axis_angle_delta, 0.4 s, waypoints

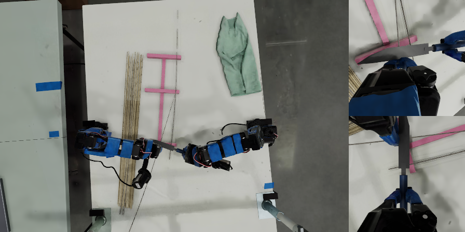R -67 -28 83, -7 30 -95, 93 -33 -17, 15. L -57 66 80, -8 -39 -92, -33 -86 39, 2. Camera 27 24 809, 6 -1 -100, -2 -100 1

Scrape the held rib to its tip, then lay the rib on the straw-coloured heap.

right position: 2.7 -1.2 -0.1; rotation: -0.22 -0.85 0.47 1.2; gripper: 0.0
left position: 0.2 0.0 0.1; rotation: 0.72 -0.16 -0.67 0.2; gripper: 0.0
